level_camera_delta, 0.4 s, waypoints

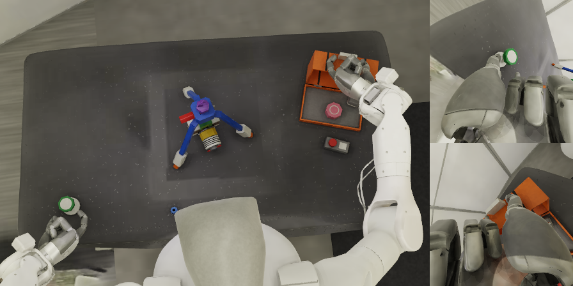R 392 1375 599, 18 29 94, 98 -1 -19, 67, tips -56 -59 199, -54 -137 198, -23 -77 97, -4 -81 91, 15 -88 82. L -427 1462 153, -19 45 87, 98 1 21, 59, tips -51 64 200, -49 135 199, -21 75 100, -1 76 94, 18 83 84. Camera 1538, 0 97 24, 100 0 0

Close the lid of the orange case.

R501503511500500500499 L500500500500500500503t500500500i500500500m500500500r500500500
